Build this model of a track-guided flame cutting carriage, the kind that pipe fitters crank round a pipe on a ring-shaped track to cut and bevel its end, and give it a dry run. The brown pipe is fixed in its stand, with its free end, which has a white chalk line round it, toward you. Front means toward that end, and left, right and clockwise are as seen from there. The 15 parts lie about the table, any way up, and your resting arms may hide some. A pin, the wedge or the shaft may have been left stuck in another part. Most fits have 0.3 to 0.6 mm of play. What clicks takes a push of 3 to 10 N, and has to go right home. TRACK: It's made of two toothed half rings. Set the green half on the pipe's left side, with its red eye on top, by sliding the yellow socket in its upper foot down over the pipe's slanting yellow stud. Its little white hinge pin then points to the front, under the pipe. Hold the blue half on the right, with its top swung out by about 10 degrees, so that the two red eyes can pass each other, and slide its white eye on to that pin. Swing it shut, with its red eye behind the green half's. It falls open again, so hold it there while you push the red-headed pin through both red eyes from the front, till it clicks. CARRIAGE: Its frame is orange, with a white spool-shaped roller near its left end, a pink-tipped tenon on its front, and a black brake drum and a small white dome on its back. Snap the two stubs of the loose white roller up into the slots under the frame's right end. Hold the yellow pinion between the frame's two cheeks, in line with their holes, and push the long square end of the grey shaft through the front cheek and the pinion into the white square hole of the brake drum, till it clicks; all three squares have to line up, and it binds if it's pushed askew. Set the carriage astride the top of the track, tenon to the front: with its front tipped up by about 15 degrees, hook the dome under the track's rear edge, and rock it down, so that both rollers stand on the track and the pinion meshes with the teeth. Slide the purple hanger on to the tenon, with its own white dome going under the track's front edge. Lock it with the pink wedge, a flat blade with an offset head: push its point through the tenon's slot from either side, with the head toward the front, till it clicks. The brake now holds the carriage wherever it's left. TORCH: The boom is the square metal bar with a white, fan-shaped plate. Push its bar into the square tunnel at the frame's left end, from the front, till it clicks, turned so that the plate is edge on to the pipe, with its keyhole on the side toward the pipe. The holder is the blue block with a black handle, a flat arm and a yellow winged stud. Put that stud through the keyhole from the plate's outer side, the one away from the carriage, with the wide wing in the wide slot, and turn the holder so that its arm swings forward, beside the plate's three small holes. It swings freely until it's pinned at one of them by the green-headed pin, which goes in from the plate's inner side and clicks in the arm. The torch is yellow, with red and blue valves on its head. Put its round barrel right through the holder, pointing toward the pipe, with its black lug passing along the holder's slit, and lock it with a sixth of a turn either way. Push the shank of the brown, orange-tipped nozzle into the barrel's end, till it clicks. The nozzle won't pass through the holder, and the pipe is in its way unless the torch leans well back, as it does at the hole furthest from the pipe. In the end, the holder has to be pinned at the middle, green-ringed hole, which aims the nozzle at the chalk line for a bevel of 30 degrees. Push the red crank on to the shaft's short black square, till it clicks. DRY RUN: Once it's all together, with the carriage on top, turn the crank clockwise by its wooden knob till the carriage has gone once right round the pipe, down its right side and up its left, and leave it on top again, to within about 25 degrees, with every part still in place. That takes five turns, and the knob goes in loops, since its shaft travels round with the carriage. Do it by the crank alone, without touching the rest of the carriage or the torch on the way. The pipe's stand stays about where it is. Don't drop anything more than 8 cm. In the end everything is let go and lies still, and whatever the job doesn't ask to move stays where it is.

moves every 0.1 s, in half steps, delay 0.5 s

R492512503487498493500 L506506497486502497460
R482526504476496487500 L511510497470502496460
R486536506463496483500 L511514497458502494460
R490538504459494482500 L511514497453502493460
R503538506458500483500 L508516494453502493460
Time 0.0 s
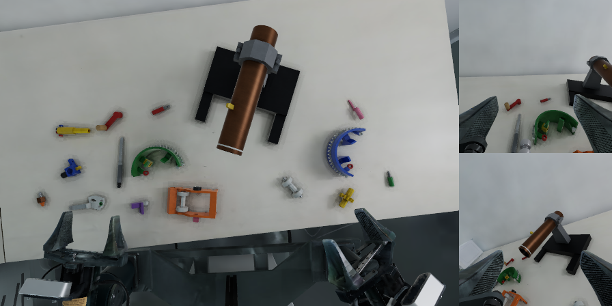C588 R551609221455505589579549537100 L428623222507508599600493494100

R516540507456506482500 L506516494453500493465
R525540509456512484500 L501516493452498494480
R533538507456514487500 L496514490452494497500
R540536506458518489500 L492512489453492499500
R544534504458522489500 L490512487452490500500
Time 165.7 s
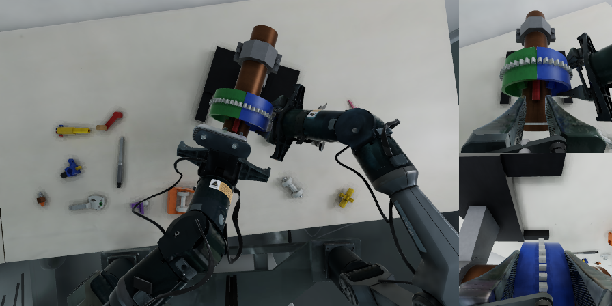C588 R518643271444581518470500405056 L500620262520570569596501471027

L530502422468502462473
L543504427475504458488
L551504432479504453500
L555500439483502452500
L554496446485500448500
L550492453486496446500
L544488459489492446500
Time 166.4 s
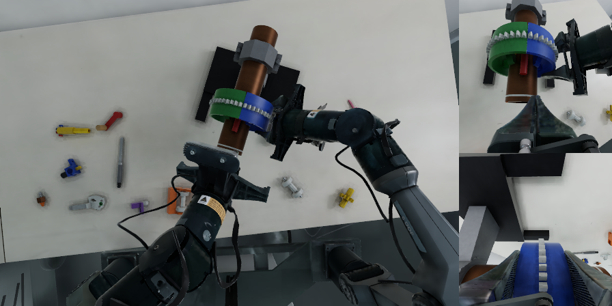C588 R518643271444581518470500405056 L503620249532576556594479474000

L535486468489488446500
L530484473489486446500
L518482482490484448500
L510480487492480449500
L499480496493478450500
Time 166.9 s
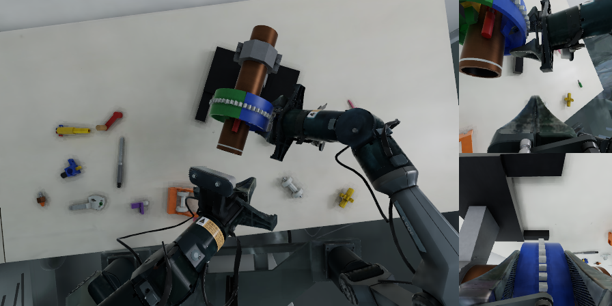C588 R518643271444581518470500405056 L512622236556569546582448477000

L492480503493476450500
L482480510494472452500
L475480514496470453500
L463480523497468455500
L456482530499466456500
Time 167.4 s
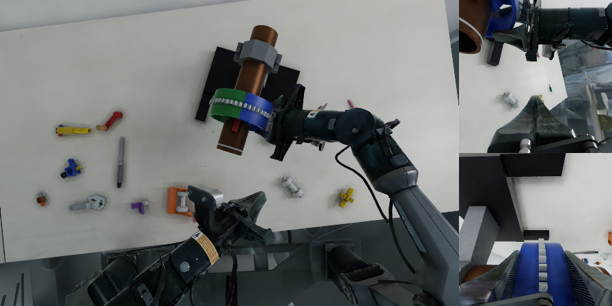C588 R518643271444581518470500405056 L516621230571551549563423490000

L450486538500462460500
L450488544500460463500
L453496561499458467500
L460508573496456470500
L474518579494462477500
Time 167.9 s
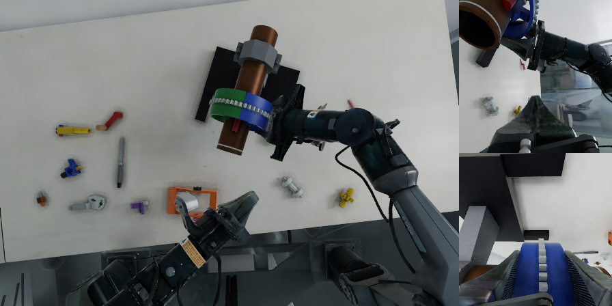C588 R518643271444581518470500405056 L512620231573532561538407504000

L484520578494466480500
L494508559497478486500
L499502547500484489500
L501504544500486492500
L501506544500486492500
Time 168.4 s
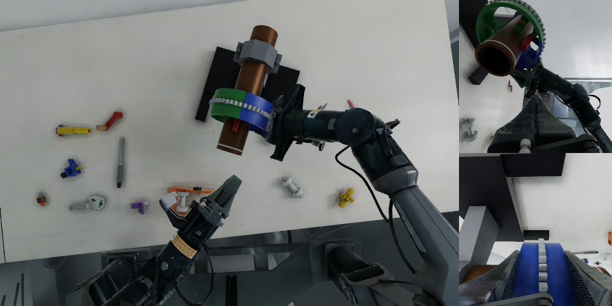C588 R518643271444581518470500405056 L504620241559519578514402513000

L501506541500486492500
L499504535500488492500
L500498531501492493500
L501494530501494496500
L504492530503496497500
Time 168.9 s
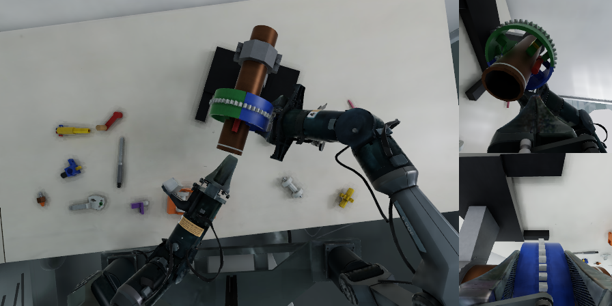C588 R518643271444581518470500405056 L503624250549519585506402518000

L507494527
L507498527
L507498518
L507498513
L506498508
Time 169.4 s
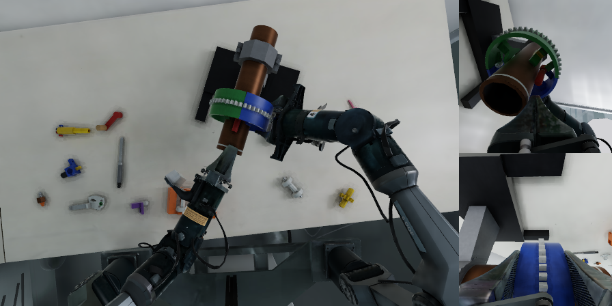C588 R518643271444581518470500405056 L503625256545519587502402520000

L506498508
L506498508
L506496508
L504496507
L501496504
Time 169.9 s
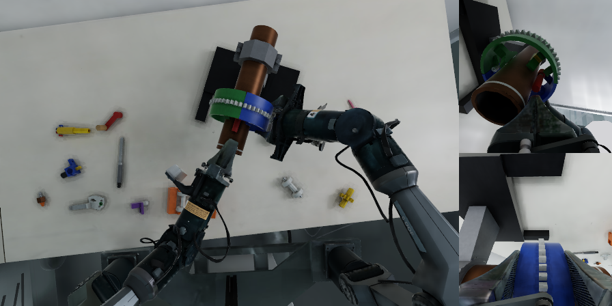C588 R518643271444581518470500405056 L503625258544519588502402520000

hold
hold
hold
L500500506
L501500510
L504500513
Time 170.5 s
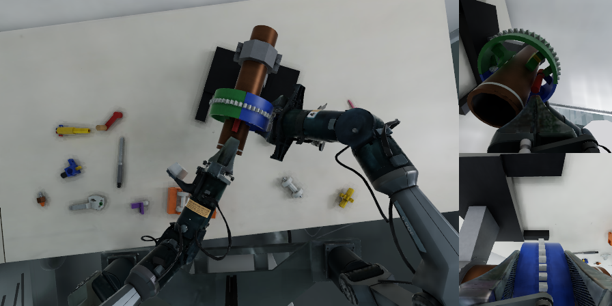C588 R518643271444581518470500405056 L504625259545518588502402520000

L504502513
L504502513
L504502510
L504502510
L504502510
L504502510
L503502514
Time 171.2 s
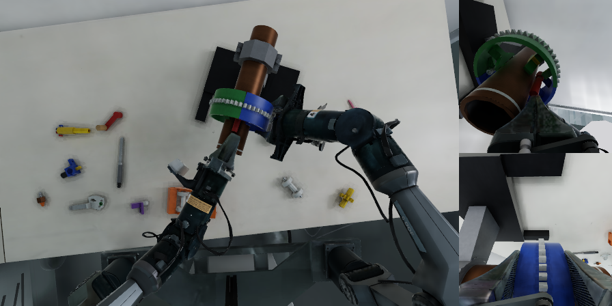C588 R518643271444581518470500405056 L504625261545518588501402519000

L503502517
L503500520
L504500524
L504500527
L504500527
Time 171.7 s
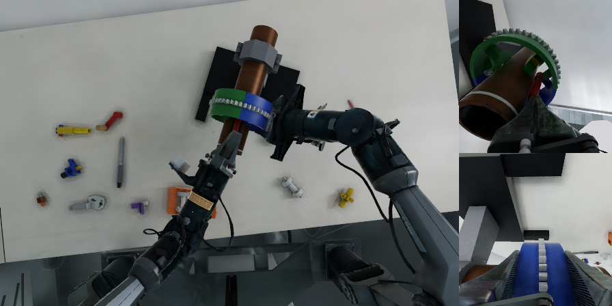C588 R518643271444581518470500405056 L505625263545518588502402519000

L504500527
L504500527
L504500527
L504500527
L504500527
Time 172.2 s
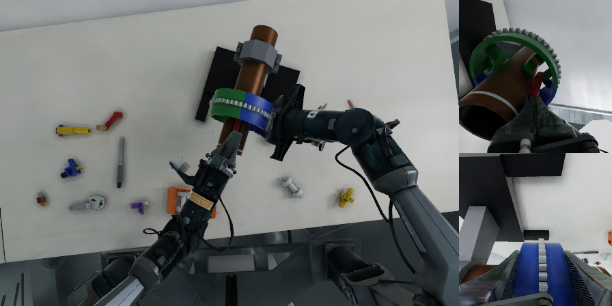C588 R518643271444581518470500405056 L505625263546518587502402519000

L504500527
L504500527
L504500527
L504500527
L504500527
L504500527
L504500527
L504498527
L504500527
L503500525
L503500525
R500498503 L504500527
R501494501497500497490 L504500527
R501490501 L503500525
R503488500499502496490 L503500525
R504486499500502500490 L504500527
R507484499 L503500525
R507488499501500504490 L503500525
R507494499 L503500525
R507496499 L503500525
R507500499501500507490 L503500525
R506504500 L503500525
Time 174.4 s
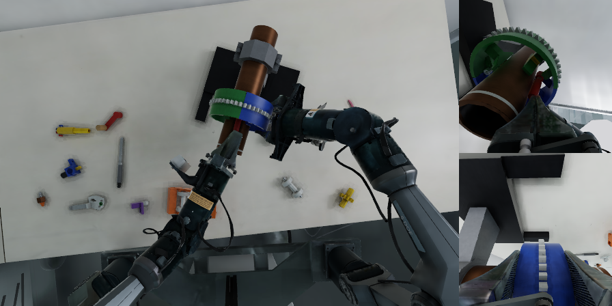C588 R518643271445582518470500405056 L505625262546518587502402519000

R506506500 L503500525
R503510500 L503500525
R503514500 L503500525
R499512501499502499490 L501498527
R494508503499502496490 L501500527
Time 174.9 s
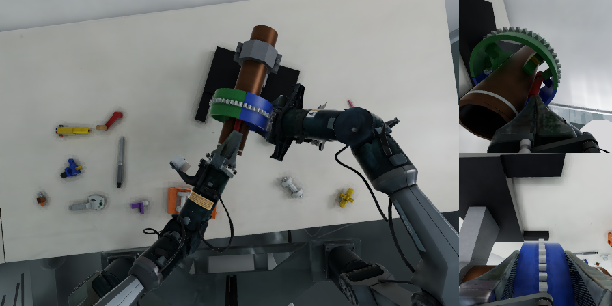C588 R518643271444581518470500405056 L505625262546518587502402519000

R497504503 L503500525
R500500500 L501500527
L501500527
L501500527
L501500527
